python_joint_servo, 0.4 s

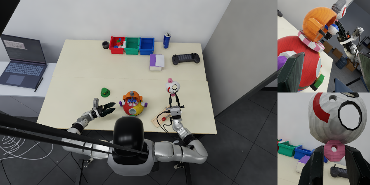R joints 2 -69 22 -19 30 -35 -36, 307 -218 232, 91 14 38, 4 -96 26, 24. L joints -24 73 -43 4 -102 3 -65, 264 127 169, 33 -92 20, -77 -14 62, 65. Camera -110 -47 1058, 47 3 -88, 2 -100 -2
right.servo_j([0.032, -1.205, 0.392, -0.327, 0.529, -0.612, -0.625])
right.gripper.move(0.024)
left.servo_j([-0.418, 1.269, -0.745, 0.066, -1.775, 0.056, -1.138])
left.gripper.move(0.065)

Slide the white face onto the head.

right.servo_j([0.077, -1.247, 0.348, -0.250, 0.243, -0.725, -0.604])
right.gripper.move(0.000)
left.servo_j([-0.354, 1.226, -0.619, 0.067, -1.716, 0.127, -1.125])
left.gripper.move(0.064)
